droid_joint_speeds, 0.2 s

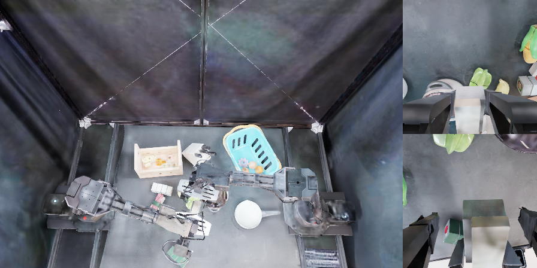R joints -7 23 -18 12 83 98, 1 19 153, -21 5 -98, -26 -96 1, 62. L joints -15 18 -5 15 78 87, -51 29 142, 26 -6 -96, 26 96 1, 33. Camera -222 9 1248, 43 -1 -90, 2 -100 2

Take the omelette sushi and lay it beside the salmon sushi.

[-0.33, -0.08, -0.20, 0.01, 0.34, -0.26, 0.01, 0.00, 0.00, 0.00, 0.00, 0.00, -0.01, 1.00]
